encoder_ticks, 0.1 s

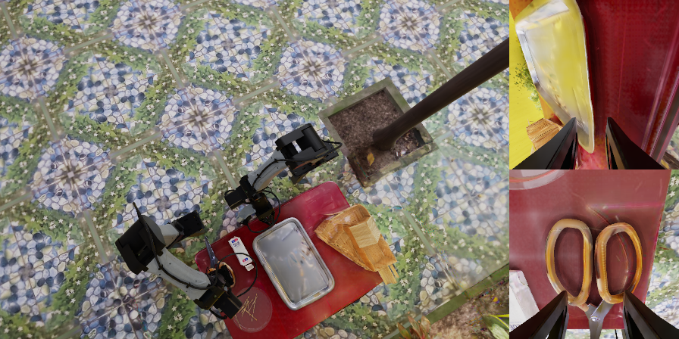R joints 19 89 51 -54 0 21, 226 -231 54, -2 0 -100, -4 -100 0, 49. L joints -88 107 53 -38 -50 1, 139 30 39, 76 5 -65, -65 3 -76, 27. Camera 141 -37 1116, -19 10 -98, 47 88 0
2266,3058,2633,1434,2043,2292,49,1049,3266,2653,1618,1483,2065,27

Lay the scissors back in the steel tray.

2263,3072,2623,1465,2043,2283,49,1047,3166,2644,1515,1484,2035,28
